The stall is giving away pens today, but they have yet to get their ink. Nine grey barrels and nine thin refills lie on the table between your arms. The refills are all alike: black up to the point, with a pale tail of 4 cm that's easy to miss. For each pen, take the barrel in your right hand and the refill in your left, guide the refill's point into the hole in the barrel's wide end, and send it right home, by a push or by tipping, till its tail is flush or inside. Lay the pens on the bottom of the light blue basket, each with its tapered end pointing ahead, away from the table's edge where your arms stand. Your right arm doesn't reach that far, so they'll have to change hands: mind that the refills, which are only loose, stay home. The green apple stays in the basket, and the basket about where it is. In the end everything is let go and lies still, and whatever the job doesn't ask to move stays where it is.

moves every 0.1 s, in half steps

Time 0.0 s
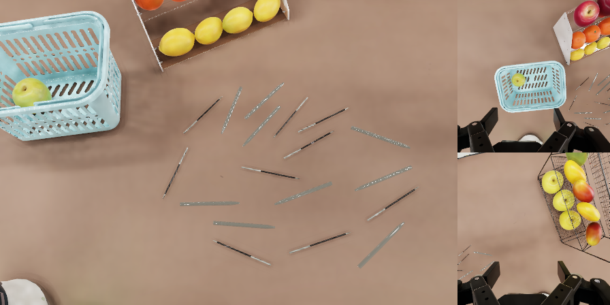C566 R650592373499600496598500478086e635546260 L375592394500600492600499498087e368548285

R482518496500502500460 L518516490500508500460
R465536491500504500460 L533530480501516498460
R425574481500508500460 L570562462501532498460
R392604471503512499460 L599588442503546497460
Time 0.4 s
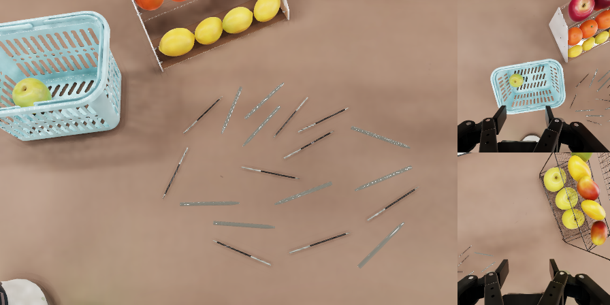C566 R645598373499600495597499476060e634546259 L381597393500600491599499489059e369548283

R370626458503514499463 L621608421504556495460
R360636445503514499473 L628618407506562496470
R362638437503518497482 L628620398507564494479
R366638433505520498491 L624622396507564494489
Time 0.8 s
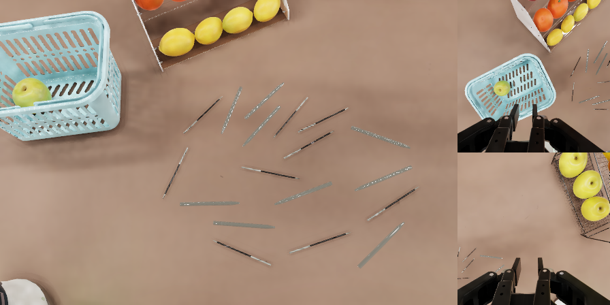C566 R624618369500600494595499470028e631545253 L401614384499600492592498460025e372545274

R368636429505524498500 L621622397505564494500
R371634426504526500500 L620620401505562494500
R371630422506530501500 L620620405505564494500
R371628422506534501500 L621618408507564494500
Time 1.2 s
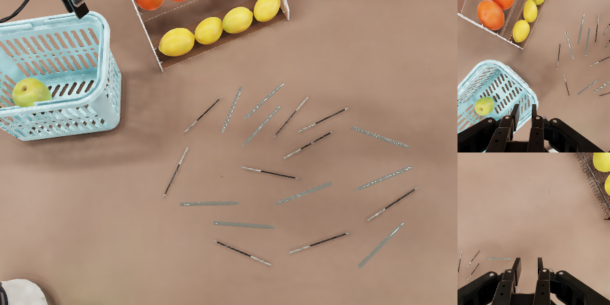C566 R603640361500600495591498459027e628544249 L421633371499600493574497433024e374544268

R373624416506538501500 L620618409507564494500
R374620414504542500500 L621616412505564494500
R375616408504546500500 L620616414505564494500
R376616406504550500500 L622616419505564494500
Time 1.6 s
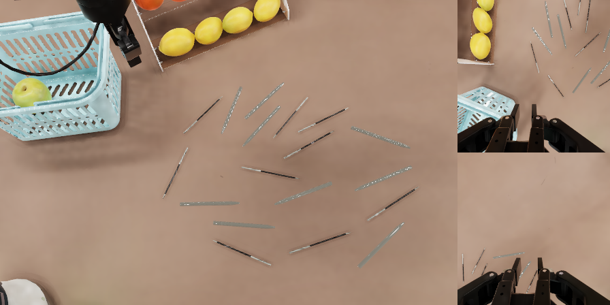C566 R583659348501600497581498442027e625544249 L440650358499600496549497413024e377544267

R375616402504556500500 L625620423504564495500
R376616400504560500500 L626622425504564495500
R377616398504562502500 L627624428503564497500
R379614399503562499500 L627624432503566499500
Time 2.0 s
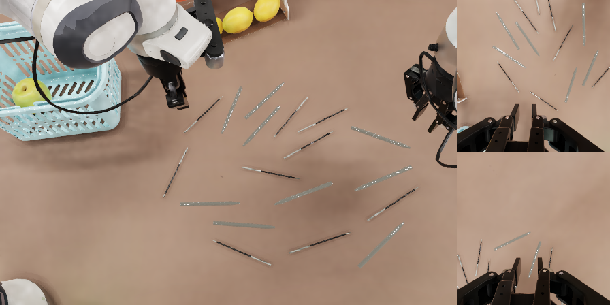C566 R563676333500600498561499421027e621545252 L459668346500600498520498402024e383546273

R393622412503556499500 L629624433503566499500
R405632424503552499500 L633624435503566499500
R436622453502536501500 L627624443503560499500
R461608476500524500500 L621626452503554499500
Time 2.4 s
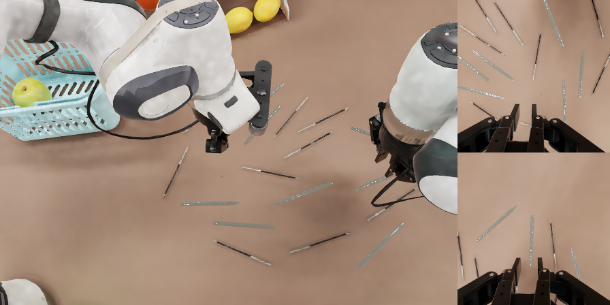C566 R550694321500600499542499409027e615549261 L476686334499600500488499401024e392552284

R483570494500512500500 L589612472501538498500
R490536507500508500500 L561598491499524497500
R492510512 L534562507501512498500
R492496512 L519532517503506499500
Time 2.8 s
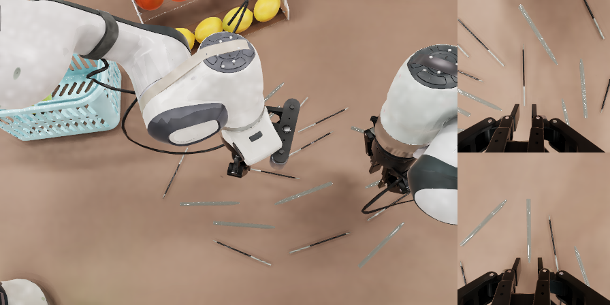C566 R549702319500600498538498408027e612552267 L484699329499600498476498403024e400560293

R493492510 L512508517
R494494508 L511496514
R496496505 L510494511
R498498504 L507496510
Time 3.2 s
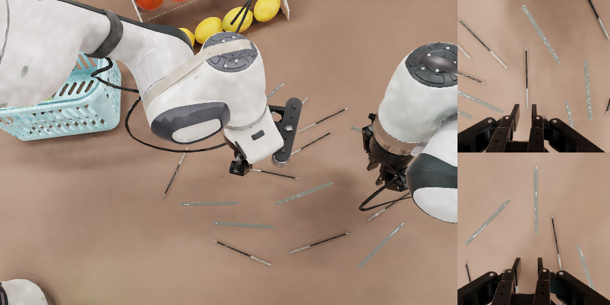C566 R548701321500600499537499407027e612552267 L485701331500600499475498403024e401561294

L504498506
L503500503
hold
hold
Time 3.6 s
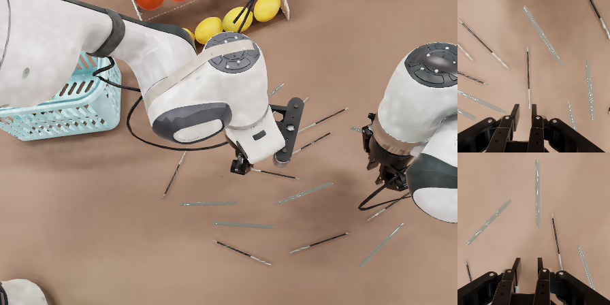C566 R548701321500600499537499407027e612552267 L486700331500600500474500403024e401561294

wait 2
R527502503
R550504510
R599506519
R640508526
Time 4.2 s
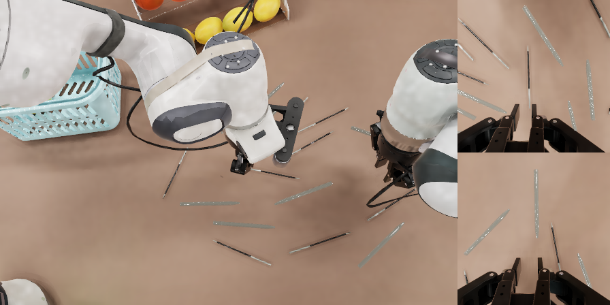C566 R555702323501600498537498407027e613551268 L486700332499600500474500403024e401561294

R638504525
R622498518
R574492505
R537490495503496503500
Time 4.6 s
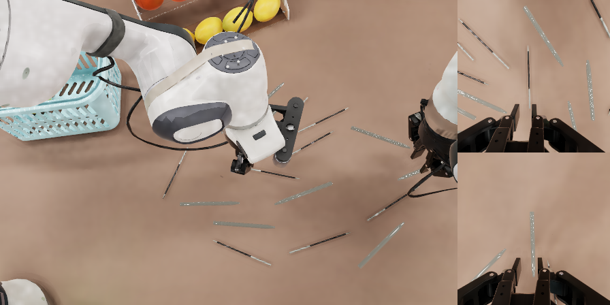C566 R571704327502600498536498407027e618550267 L486700332500600500474500403024e401561294

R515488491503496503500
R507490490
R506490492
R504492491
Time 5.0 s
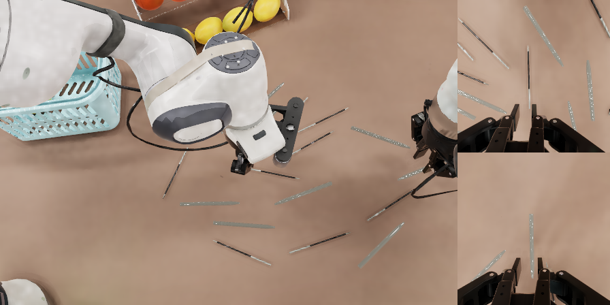C566 R572703327501600499537498407027e618550266 L486701332500600500474500403024e401561294

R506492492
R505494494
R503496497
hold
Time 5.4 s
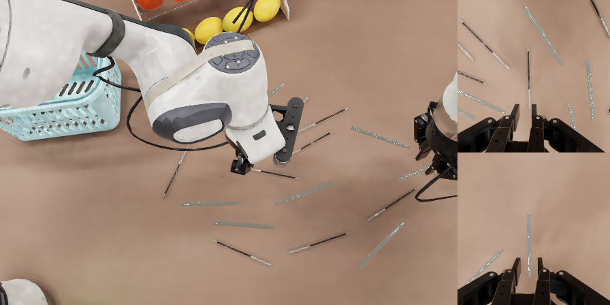C566 R573702326500600499538499407027e619549264 L486701332500600500474500403024e401561294

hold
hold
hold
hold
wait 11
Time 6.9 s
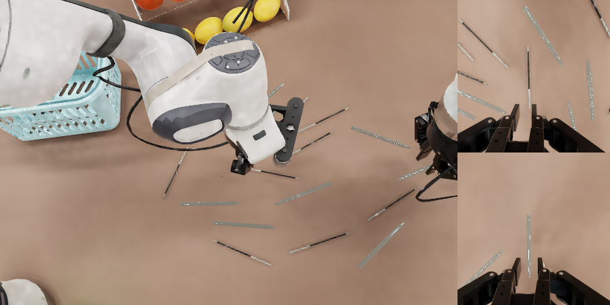C566 R573702326500600499538499407027e619549264 L486701332500600500474500403024e401561294

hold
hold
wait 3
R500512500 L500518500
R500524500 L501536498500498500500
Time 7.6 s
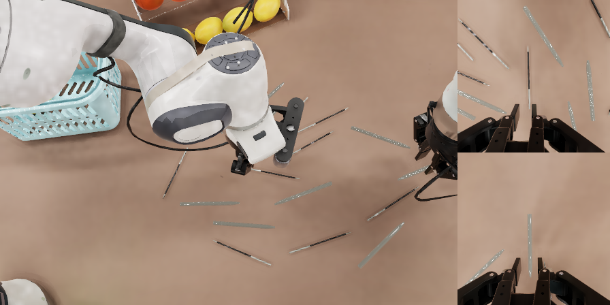C566 R572703326500600499538499407027e619549265 L486701331500600500474500403024e402561294

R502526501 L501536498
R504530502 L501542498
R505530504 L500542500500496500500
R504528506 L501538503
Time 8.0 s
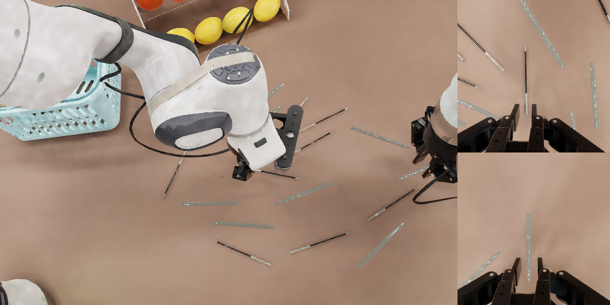C566 R572707326499600499538499408027e618551268 L486707330500600499476499403024e403564296

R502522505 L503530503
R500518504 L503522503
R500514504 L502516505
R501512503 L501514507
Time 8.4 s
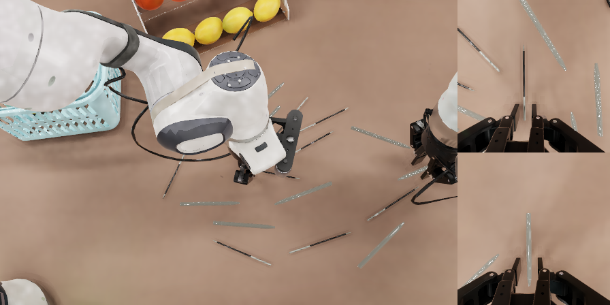C566 R572709326499600498538499408027e617552271 L486710330500600499476499403024e405566298

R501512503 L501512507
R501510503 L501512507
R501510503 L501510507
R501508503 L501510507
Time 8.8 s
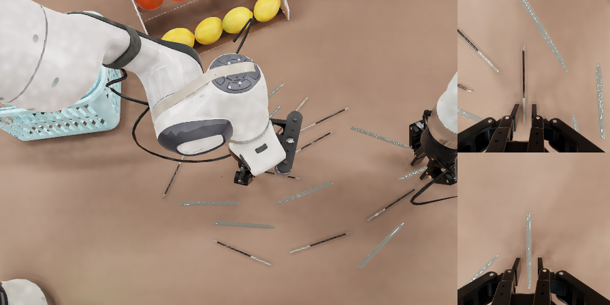C566 R572711326499600498538499408027e617553272 L486711330500600499476499403024e405566298

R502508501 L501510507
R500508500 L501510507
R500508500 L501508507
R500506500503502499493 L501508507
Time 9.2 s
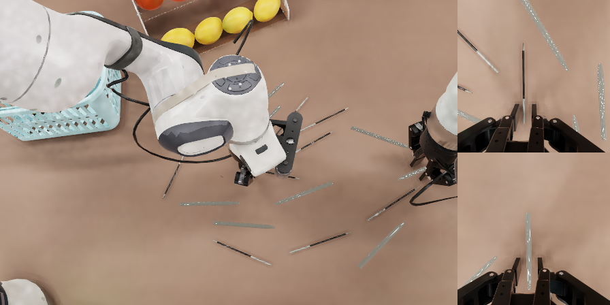C566 R572712326499600498538499408027e617553273 L486712330500600499476499403024e405567299

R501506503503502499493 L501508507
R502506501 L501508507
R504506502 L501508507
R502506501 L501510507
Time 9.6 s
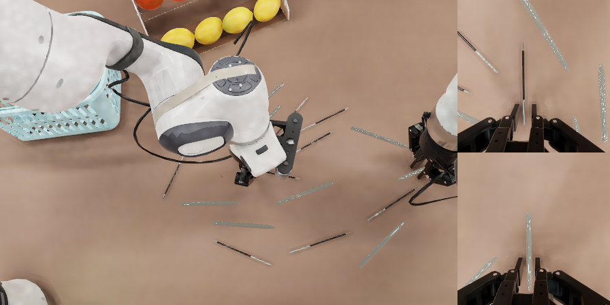C566 R572712326498600498537499407020e617554274 L486713330500600499476499403024e406567299

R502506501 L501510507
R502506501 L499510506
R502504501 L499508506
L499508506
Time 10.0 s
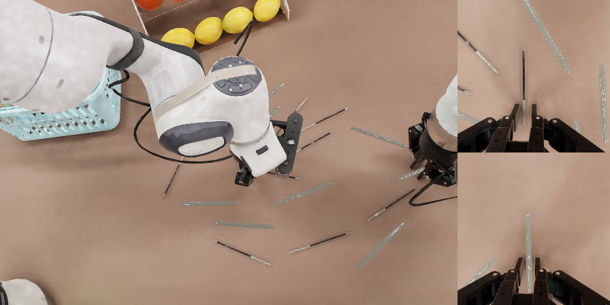C566 R572713326498600498537499407020e617554274 L486713330500600499476499403024e406567299

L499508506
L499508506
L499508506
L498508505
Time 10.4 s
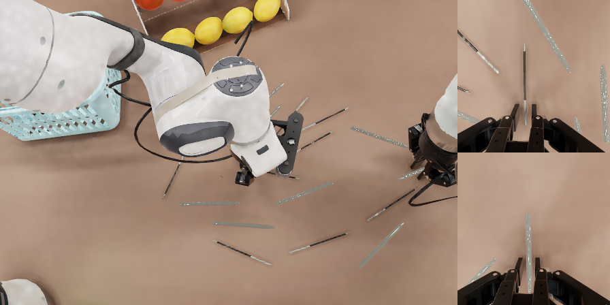C566 R572713326499600499537500407020e616554274 L486713330500600500476500403024e406567298

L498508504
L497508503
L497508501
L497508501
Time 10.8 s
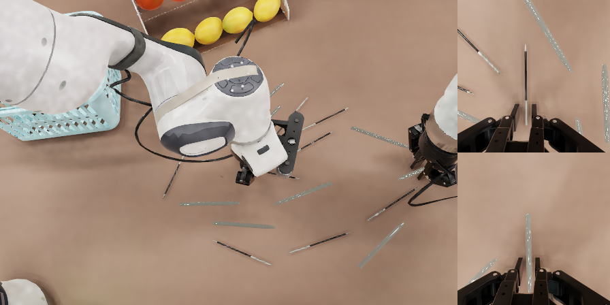C566 R572713326500600499537500407020e616554274 L487713331500600500476500403024e406567298

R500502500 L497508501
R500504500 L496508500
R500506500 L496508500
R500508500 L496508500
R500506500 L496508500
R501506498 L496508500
